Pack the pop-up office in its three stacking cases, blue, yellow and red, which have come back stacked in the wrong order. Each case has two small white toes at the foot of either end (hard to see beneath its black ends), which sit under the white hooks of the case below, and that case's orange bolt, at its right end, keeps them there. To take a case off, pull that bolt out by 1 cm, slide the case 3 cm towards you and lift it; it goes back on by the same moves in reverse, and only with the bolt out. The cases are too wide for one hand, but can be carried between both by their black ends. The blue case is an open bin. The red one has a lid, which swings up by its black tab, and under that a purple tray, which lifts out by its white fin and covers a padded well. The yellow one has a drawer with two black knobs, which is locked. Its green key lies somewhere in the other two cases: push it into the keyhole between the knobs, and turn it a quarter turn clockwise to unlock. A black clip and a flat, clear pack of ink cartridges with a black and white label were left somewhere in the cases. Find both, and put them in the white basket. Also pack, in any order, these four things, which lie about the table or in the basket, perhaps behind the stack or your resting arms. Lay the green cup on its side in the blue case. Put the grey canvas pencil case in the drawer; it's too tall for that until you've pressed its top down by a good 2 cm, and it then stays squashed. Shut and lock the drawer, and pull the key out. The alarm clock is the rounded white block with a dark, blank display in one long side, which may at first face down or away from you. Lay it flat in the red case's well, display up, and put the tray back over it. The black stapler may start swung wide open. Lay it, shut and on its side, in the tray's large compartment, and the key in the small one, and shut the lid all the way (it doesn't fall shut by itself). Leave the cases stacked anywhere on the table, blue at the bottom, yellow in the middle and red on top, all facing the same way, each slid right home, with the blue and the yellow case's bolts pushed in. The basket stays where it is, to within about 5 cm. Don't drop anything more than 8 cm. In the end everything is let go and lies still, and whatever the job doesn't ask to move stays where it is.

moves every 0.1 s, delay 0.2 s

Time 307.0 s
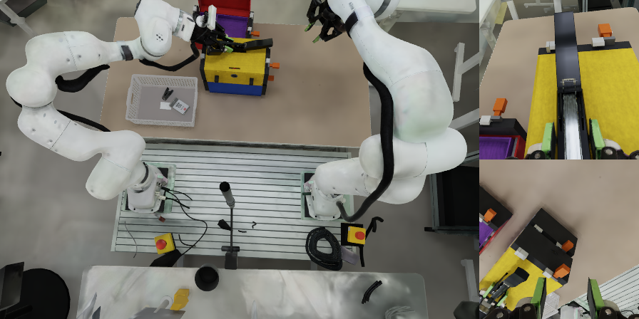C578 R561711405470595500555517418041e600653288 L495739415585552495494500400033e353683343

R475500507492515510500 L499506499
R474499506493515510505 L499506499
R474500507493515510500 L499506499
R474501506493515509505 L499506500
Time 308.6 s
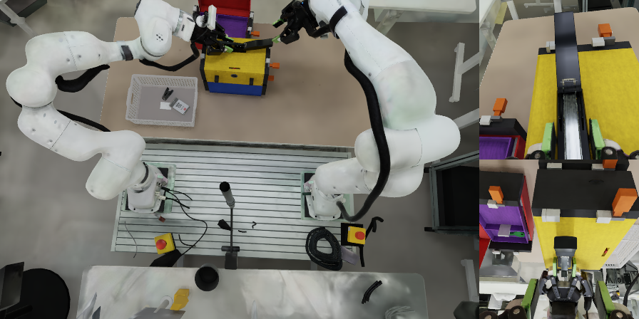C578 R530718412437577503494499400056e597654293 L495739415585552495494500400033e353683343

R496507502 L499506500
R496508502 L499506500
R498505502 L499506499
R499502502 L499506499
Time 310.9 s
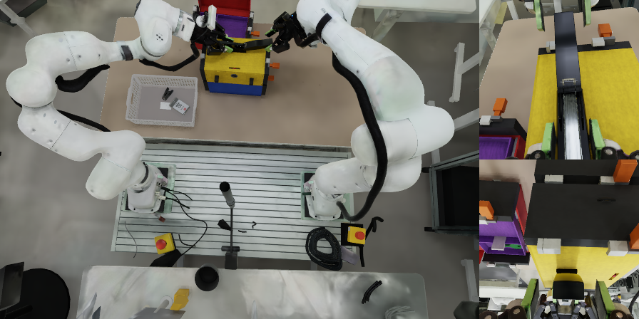C578 R525732413436577503494499400056e595654298 L495739415585552495494500400033e353683343

R500501499500500501460 L499506499
R500501499500500501460 L499506500
R500501499500500500460 L499506499
R500500500500500500460 L499506499
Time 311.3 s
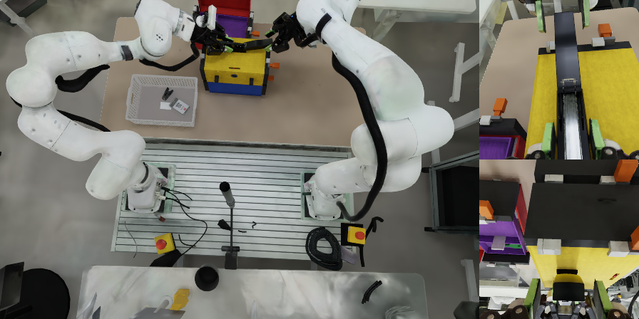C578 R525732413436576503494499400043e595654298 L495739415585552495494500400033e353683343

R500500500500500500468 L499506499
R501500500500500500474 L499506499
R501500500500500500475 L499506499
R501500500500500500475 L499506499
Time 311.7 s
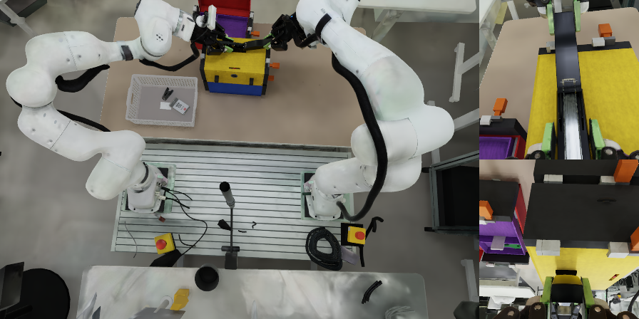C578 R525732413436577503495500400026e595654298 L495739415585552495494500400033e353683343

L499506499
L499506499
L499506499
L499506499
R498492500500500498490 L499506499
R496485500500500497490 L499506499
R492479500500500496490 L499506499
R489478500500500497490 L498507499
R486480499500500496490 L498509499
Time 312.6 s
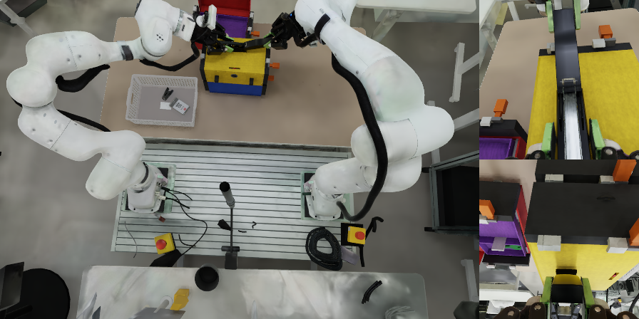C578 R525730413438579503494500400026e595654297 L495738415585552496495501400033e353683343

R484480499500500496490 L498509498
R482481500500500497490 L498509498
R480483500499500497490 L498509498
R478485500499500497490 L498509499
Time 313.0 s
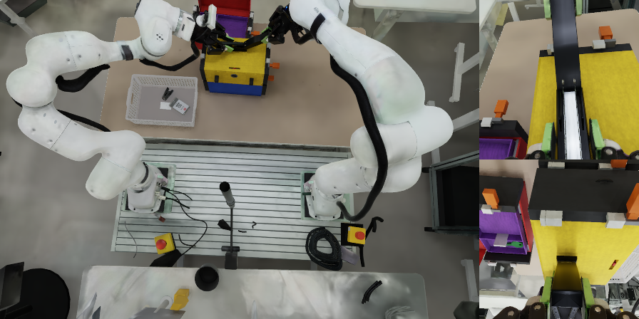C578 R522723413444583504494500400026e595654297 L495738415586552496494501400033e353683343

R476486500500500497490 L498509498
R475489499500500497490 L498509498
R475491499499500497490 L498509498
R474493499499500497490 L498508498
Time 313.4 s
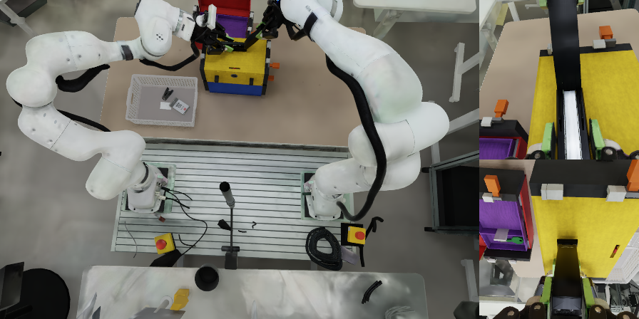C578 R516717414449586504494501400026e593654300 L495738416586552496495501400033e353683343

R473494500499500497490 L498508498
R473497500500500496490 L499507498
R473498500500500496490 L499507498
R474500500500500497490 L499506498
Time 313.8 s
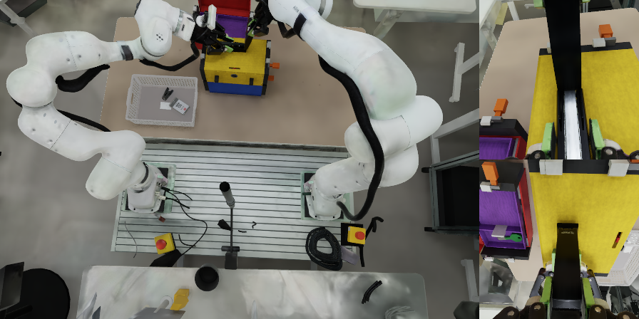C578 R509715414454589503494500400026e591655303 L495739415585552496494500400033e353683343

R473501500499499497490 L499506498
R474504500 L499506498
R474506500500500499490 L499506498
R476509500 L499506498
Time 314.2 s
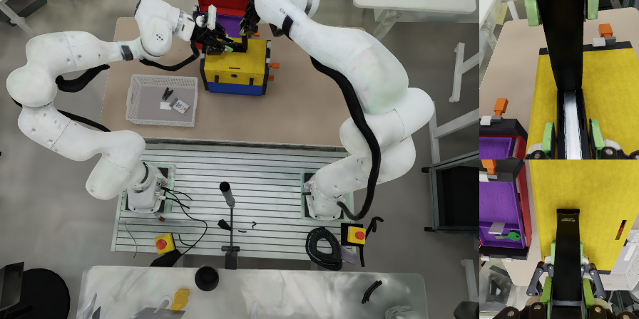C578 R500715414459591502494499400026e588657308 L495739415585552496494501400033e353683343

R477511500 L499506498
R484509500 L499506498500500501517
R492506500 L499506498500500501517
R498504499 L499506498500500501517
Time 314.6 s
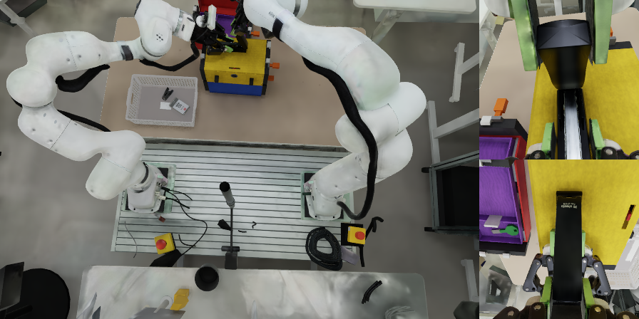C578 R494717415459591503494501400026e586658310 L495739415585552496494501400033e353683343

R498504499 L500502500500500500511
R498504499 L494496500
R498504499 L488490500
R498504499 L479480500
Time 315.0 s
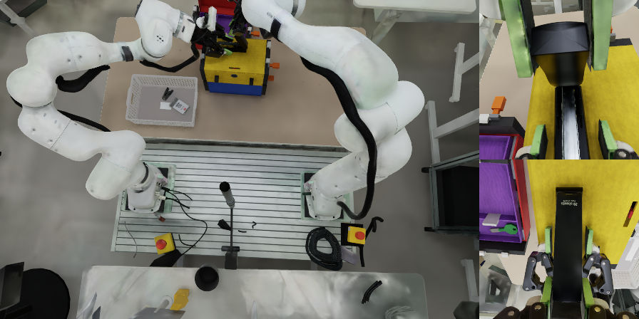C578 R493717415459591503494500400026e586658311 L494740415585552495494500400050e352683342

R498504499 L474474499
R498504499 L474473499
R495506499 L475474499
R491509500 L476474499
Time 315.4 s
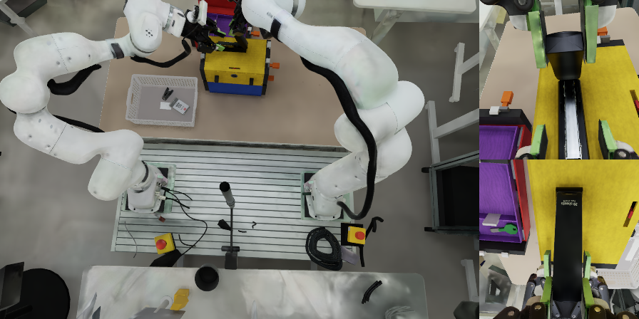C578 R493717415459591503494500400026e586658311 L484731416585553496495500400050e348682336

R487511500 L474473499
R488511500 L482481499
R489513499 L493492499
R488515499 L502499499
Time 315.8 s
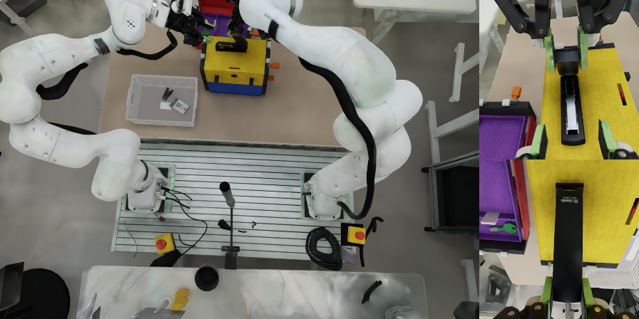C578 R491718415459591503494501400026e585658312 L476723417585553495494500400050e344681330

R485520499 L502499500
R485522499
R489522499
R493521499
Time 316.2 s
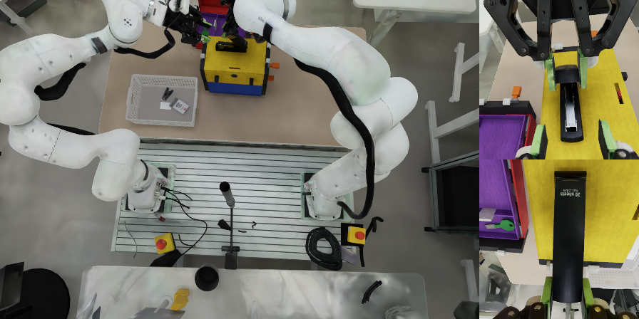C578 R486722415458591503494501400026e584659314 L475722416585553495494500400050e343681329

R497518499
R499517499
R500515499
R499513499
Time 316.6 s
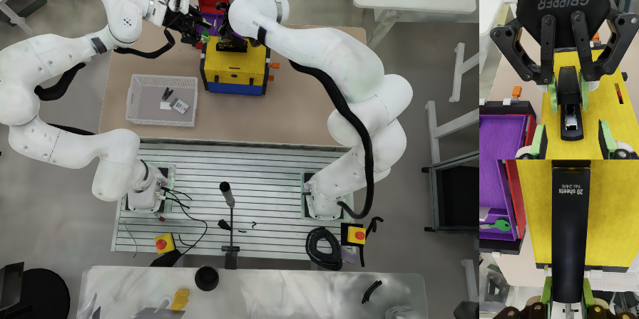C578 R483727415458591503494501400026e582660316 L475722416585552495494500400050e343681329

R499513499
R500514499
R500515499
R500515499
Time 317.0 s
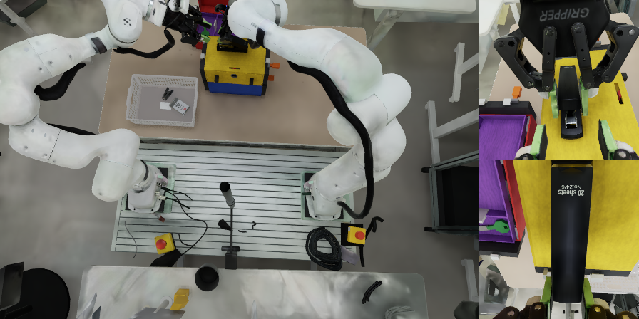C578 R482729415458591503494501400026e582661317 L475722416585552495494500400050e343681329

R500513499
R500511499
R501509499
R501508499
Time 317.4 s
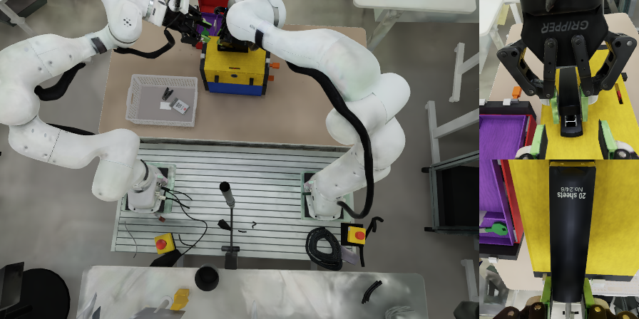C578 R481731415458591503494501400026e581661318 L475722416585552495494500400050e343681329

R501506499
R501506499
R501506499
R501506499
R501506499
R501506499
R501506499
R502504498501498500490 L494499499500500502500
R503503497503497500490 L489498498500499504500
R505500495507495502490 L475496496499498509500
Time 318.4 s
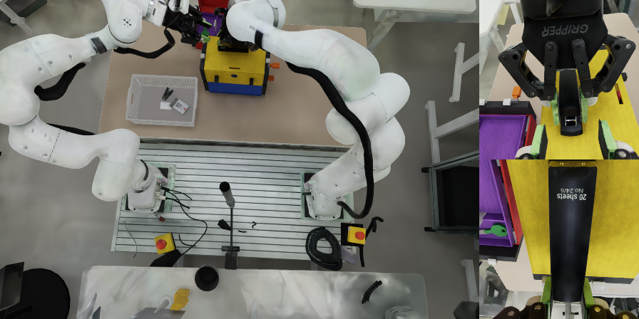C578 R481732415458591503494501400026e581661317 L475722416585552495494500400050e343681328

R505497493510493504490 L467494495499497513500
R504497493508495504490 L474495496499498510500
R503497493507495503490 L475494496499498509500
R502494494509493504490 L473497496499498510500
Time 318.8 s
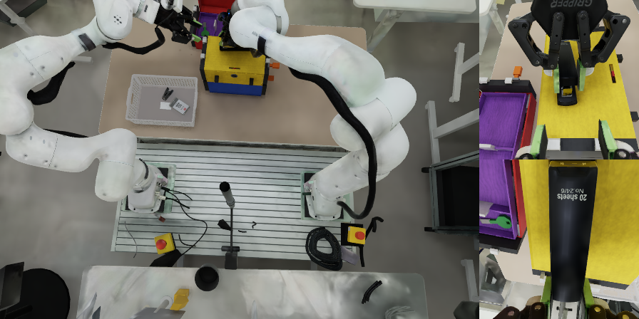C578 R484731414455589510502512401026e584658311 L463719415577564498498499400050e344676319

R502493494509493505490 L467494496500498512500
R504493492510494505490 L468492495499498512500
R502493493510493504490 L469494496499498512500
R502494493509494504490 L470494496499498512500e504495489
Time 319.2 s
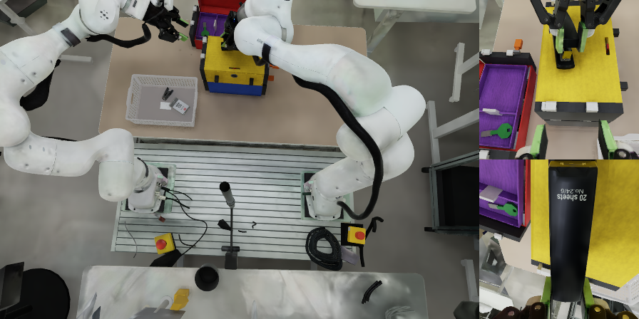C578 R485729412451585516509524403026e586656306 L453718414568573500501499400050e345673312

R503493492509494504490 L468493495499498512500e503496489
R503492493511493505490 L468494495499498512500
R503494492510494505490 L470493495499498511500
R503494493509494504490 L469493495499498511500
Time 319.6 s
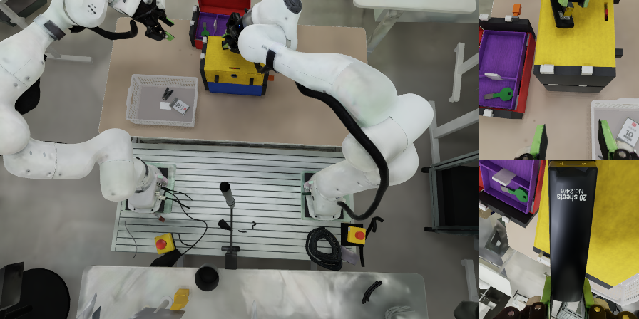C578 R487726410445580523517538409026e589655299 L440715413555583502504499400050e347670307

R502493494510493504490 L468494496498497512500
R502492494509493504490 L469493496499497511500
R503493492509493505490 L470493495499498511500
R503493493510493505490 L469494495499498512500
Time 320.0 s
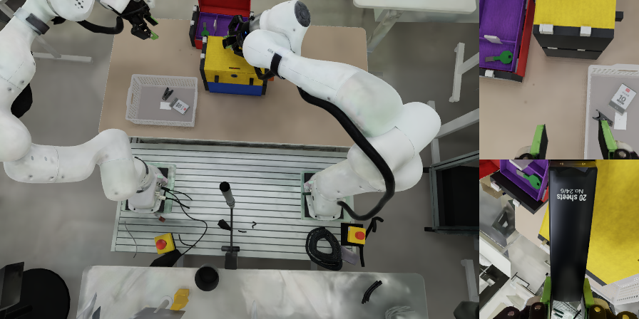C578 R489723408439574529523551417026e591654294 L426713412541591503508500400050e349668302

R502493493510494505490 L470494496498498511500
R503492492511493505490 L485495498499499506500
R504490491513491505490 L498500499
R506492491515490506490 L502501500
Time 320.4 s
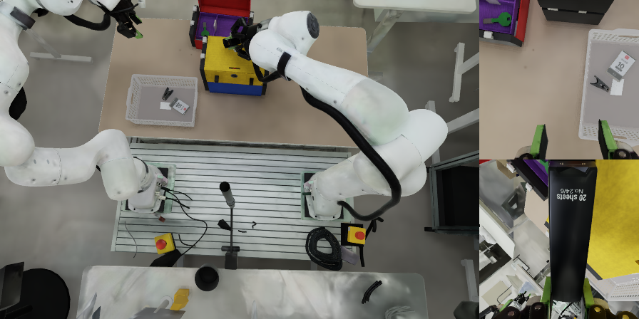C578 R491721405432566533527564428026e594654289 L414710410527596504512500401050e351666299

R505494491515490507490
R503502493514491507490
R502506494514490506490
R501514495512492505490
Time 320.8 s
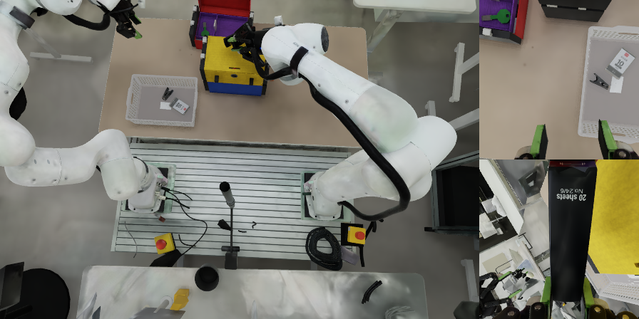C578 R493718402423554535531579447026e598654285 L414710410526597503512500401050e352666299

R500517496509494505490
R499524498505497503490
R497526499
R497520500
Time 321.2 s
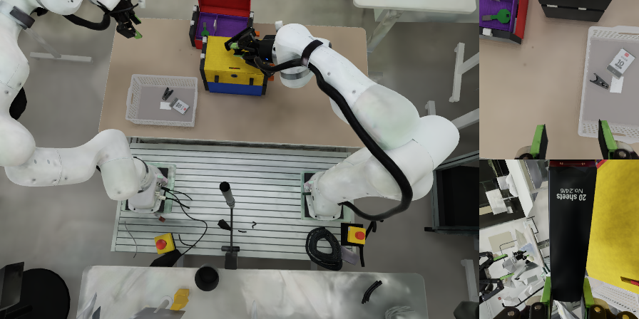C578 R495726400417543534531588464026e599654287 L414710410526597503512500401050e352666299

R497512499
R498503500
R498500500
R497499499
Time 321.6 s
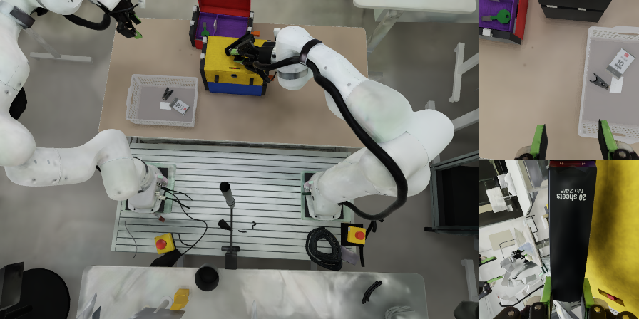C578 R495733401417543535531588464026e597654290 L415710410526597503511500401050e352666299

R497499499
R497499499501499500514
R497499500501499500514
R498499500500500500514
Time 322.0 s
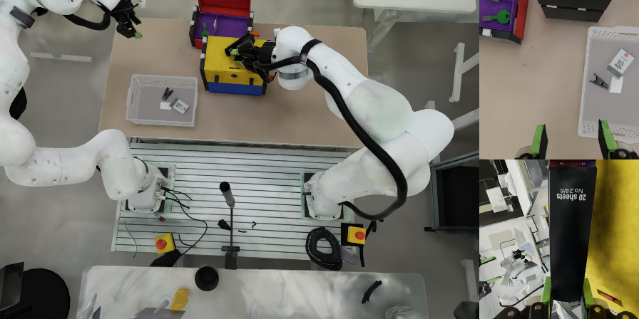C578 R494733400416543534531588464026e597654290 L414710410526597503511500401050e352666299

R499501500499500500507
R501501498
R502500497
R506499493
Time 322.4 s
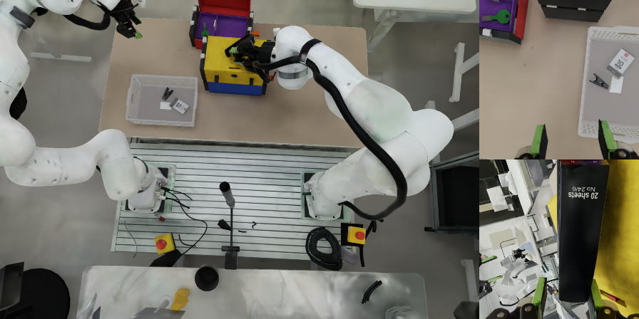C578 R494732401416543534530588464040e597654290 L414710410526597503511500401050e352666299

R509498490
R511497488
R510497489
R511495489
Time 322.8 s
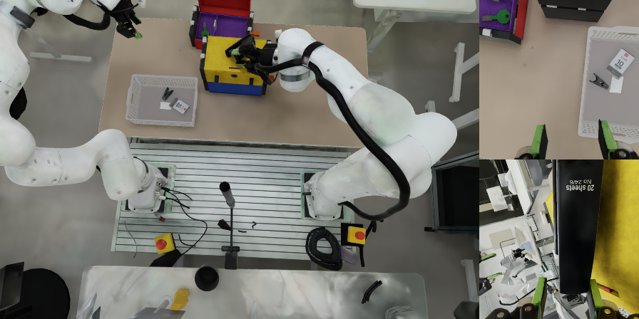C578 R496732398416543534531588464040e599654287 L414710410526597503511500401050e352666299

R512493488
R510488489
R508488491
R505490495
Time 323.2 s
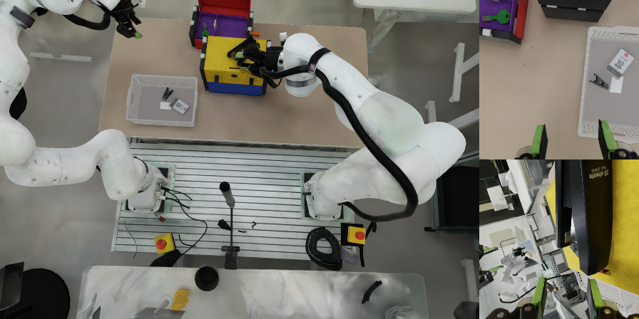C578 R500729393416543534530588464040e603654281 L414710410526597503511500401050e352666299

R504493495
R504494496
R504493496
R504494496
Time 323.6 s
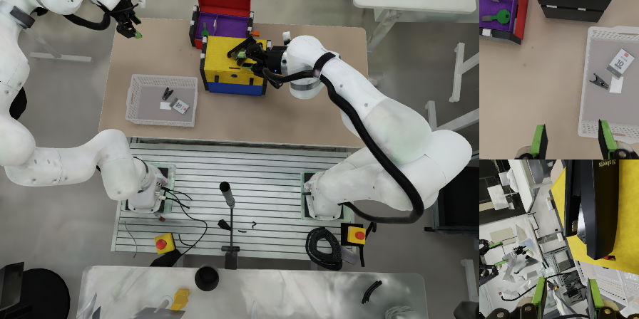C578 R501725392416543534530588464040e606654277 L414710410526597503511500401050e352666299

R504495497
R504496497
R503498498
R502499499
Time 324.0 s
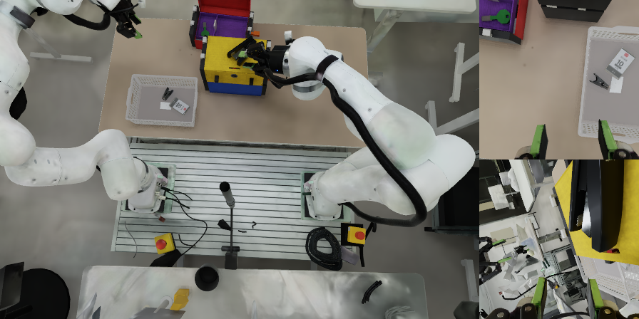C578 R502723390416543534530588464040e607655275 L414710410526597503511500401050e352666299

hold
hold
R503500502502499499500 L507501501500499500500
R506499505504497498500 L514501501500497500500
R510497511507495498500 L527502502500494501500
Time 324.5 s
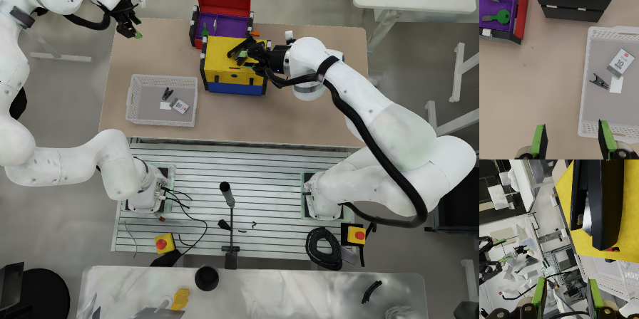C578 R503722390416543534531588465040e608655275 L415710410526597503512500401050e353665300

R512496514508493497500 L534503501500493501500
R511498514508493497500 L534503501500494501500
R510499514508493497500 L532503501499493501507
R511497514508493497500 L532502501499493501507
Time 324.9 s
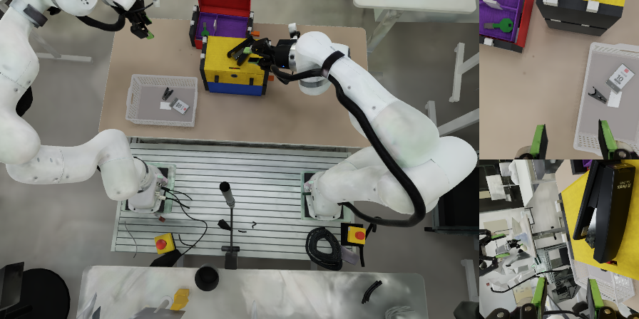C578 R508721395416543532538590478040e607655276 L428711410524597505520500402050e358663301

R513497516509492497500 L536502502500493502506
R507498509505495498500 L523501501500495501500
R507499509505495498500 L521501501500495500500
R509498511508493497500 L526501501500493500500
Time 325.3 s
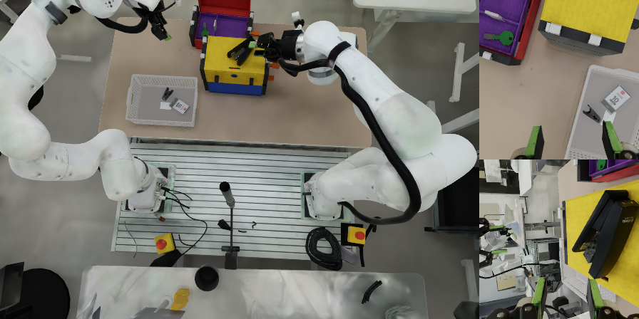C578 R512720400415543529542590491040e607654279 L439712410522597506528500404057e364660304

R513496517509492497500 L537503502500493502500
R509499511505496498500 L526503501500496502500
R506500508505496498500 L521500502499495500507
R508498510508494497500 L524500501499493499507
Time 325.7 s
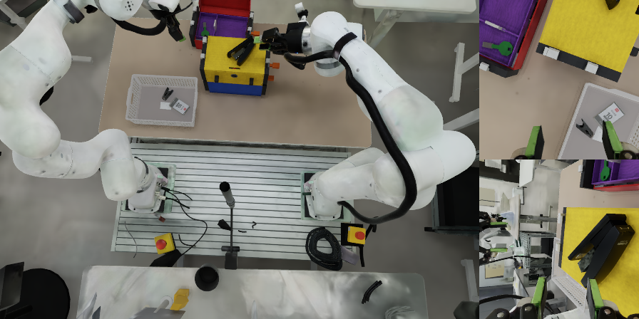C578 R517719405414544526547588504040e606654282 L452713410519598507536500407057e372658306

R513498516509492497500 L537503501500493501505
R508500511505495498500 L525503501500496502500
R507501508505495498500 L521500501500495501500
R509501509508493497500 L524499501499493500500
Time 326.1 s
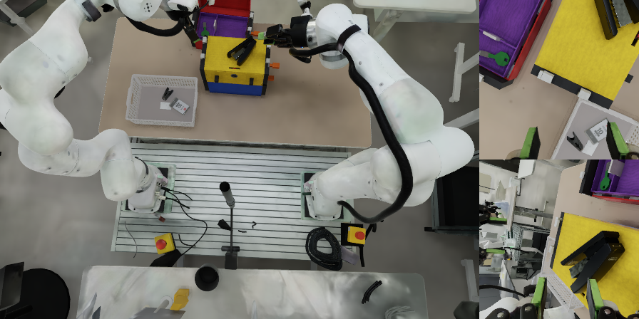C578 R520719409414545524549586516040e605654285 L462714410518598508543499410064e379656308

R513500515508492497500 L538503501499492501500
R508501511505495498500 L526503502500495501500
R505502508505495498500 L520500502500496501506
R508503509508494497500 L524500501499494500506
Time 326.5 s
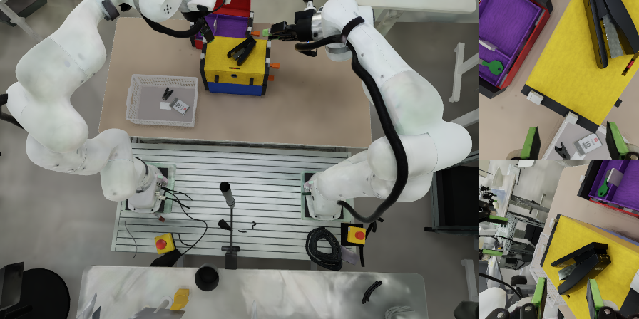C578 R524719414414546521550581530040e604654290 L475715410516598509551500414064e389655310

R512504514509493497500 L537503501499493502505
R508503510505495498500 L526503502500495502500
R506504507505495498500 L521500502500495501500
R508505509508494497500 L523499500499493500500
